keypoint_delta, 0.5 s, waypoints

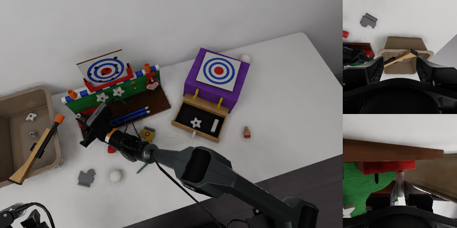R -308 701 278, -85 14 51, -52 0 -86, 15. L -343 558 -34, -30 79 54, -89 -2 -45, 55. Camera 767, 0 92 39, 100 0 0

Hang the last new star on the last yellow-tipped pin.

R501503500507502512492502486 L500500500496500498504500502
